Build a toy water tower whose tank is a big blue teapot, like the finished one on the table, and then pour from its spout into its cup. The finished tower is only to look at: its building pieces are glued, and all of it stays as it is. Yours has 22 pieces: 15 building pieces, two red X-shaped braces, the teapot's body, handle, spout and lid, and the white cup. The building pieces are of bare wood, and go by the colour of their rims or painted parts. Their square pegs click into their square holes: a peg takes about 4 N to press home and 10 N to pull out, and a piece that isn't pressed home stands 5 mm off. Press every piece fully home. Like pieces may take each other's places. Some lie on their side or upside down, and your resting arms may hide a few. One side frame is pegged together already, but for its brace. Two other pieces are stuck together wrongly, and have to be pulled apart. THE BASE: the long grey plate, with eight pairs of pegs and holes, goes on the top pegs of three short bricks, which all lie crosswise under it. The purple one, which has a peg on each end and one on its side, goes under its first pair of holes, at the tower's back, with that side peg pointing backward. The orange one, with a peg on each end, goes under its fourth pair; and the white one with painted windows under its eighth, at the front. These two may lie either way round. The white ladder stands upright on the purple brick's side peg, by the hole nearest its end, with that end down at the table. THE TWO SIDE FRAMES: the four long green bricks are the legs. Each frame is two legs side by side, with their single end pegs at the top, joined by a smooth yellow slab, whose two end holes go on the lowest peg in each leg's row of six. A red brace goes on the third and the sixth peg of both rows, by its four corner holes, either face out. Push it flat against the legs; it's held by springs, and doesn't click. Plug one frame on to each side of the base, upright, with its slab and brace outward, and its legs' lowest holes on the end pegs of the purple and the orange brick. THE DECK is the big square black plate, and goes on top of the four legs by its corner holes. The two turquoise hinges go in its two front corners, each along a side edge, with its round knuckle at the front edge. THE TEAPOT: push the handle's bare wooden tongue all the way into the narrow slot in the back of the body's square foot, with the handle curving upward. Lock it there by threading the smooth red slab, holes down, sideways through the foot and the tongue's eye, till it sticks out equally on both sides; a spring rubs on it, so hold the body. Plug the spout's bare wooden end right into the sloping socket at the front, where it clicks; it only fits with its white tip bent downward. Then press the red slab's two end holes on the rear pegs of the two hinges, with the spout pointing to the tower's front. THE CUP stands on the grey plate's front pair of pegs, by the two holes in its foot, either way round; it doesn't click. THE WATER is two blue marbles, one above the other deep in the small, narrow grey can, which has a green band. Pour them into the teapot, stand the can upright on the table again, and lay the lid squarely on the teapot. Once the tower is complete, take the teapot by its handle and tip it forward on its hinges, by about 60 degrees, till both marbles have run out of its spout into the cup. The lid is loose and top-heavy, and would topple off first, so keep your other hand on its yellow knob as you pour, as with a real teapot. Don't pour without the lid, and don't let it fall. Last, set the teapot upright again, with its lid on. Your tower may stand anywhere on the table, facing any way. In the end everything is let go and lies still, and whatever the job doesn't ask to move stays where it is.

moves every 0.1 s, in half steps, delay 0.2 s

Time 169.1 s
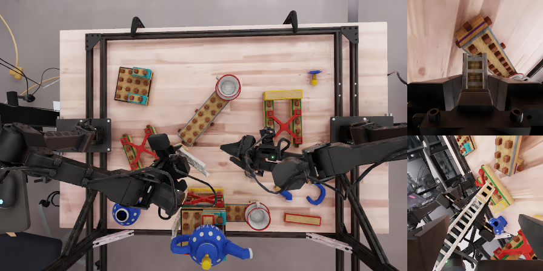C587 R506661238413547511541584464079 L471681240542578546467466588031

R451546509575426470500 L477550497495464451490
R454544516569422478500 L522574495490468453490
R459546515563418480500 L547590494486470455490
R463546522558416486500 L544576506488480470490
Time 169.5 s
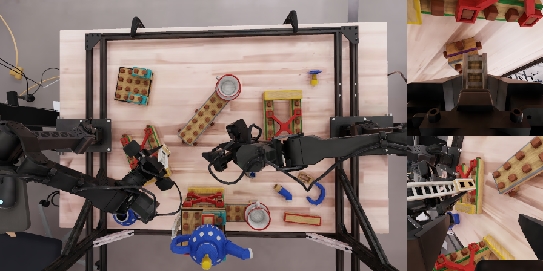C587 R496670240423563498559573536079 L459689240550564558435483574031

R468544524554416491500 L533554514491488482490
R472544526548414497500 L520528514496494494490
R472542529542412501500 L511514510
R476540531536412509500 L503504504
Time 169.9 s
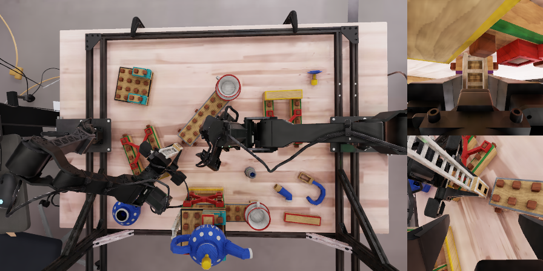C587 R489679245435574482527544586079 L467702241554558561425500566031

R480538532533414514500
R484538537530416521500
R486534538525416526500
R487534531517430529500
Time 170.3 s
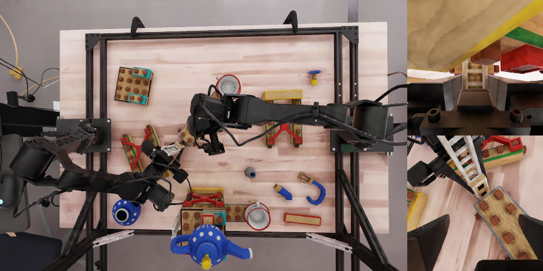C587 R484687251446576464468521592079 L468703242553558561424501565031

R488532525511444528500
R489536508505468516500
R487540498503484508500
R488542488
